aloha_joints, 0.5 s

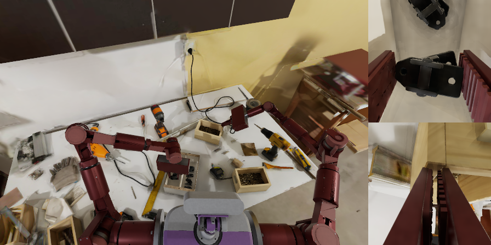R joints 6 62 -13 -53 146 65 107, 663 -174 104, 7 74 -67, -100 10 0, 2. L joints -49 75 28 -118 -137 64 -70, 307 138 82, -9 1 -100, -14 -99 0, 40. Camera -104 72 1037, 64 1 -77, 2 -100 0
[-0.861, 1.313, 0.480, -2.057, -2.390, 1.125, -1.219, 0.44, 0.098, 1.084, -0.223, -0.918, 2.547, 1.135, 1.868, 0.03]

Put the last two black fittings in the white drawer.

[-0.796, 1.345, 0.561, -2.118, -2.300, 1.003, -1.251, 0.00, 0.103, 1.086, -0.230, -0.922, 2.537, 1.136, 1.867, 0.03]
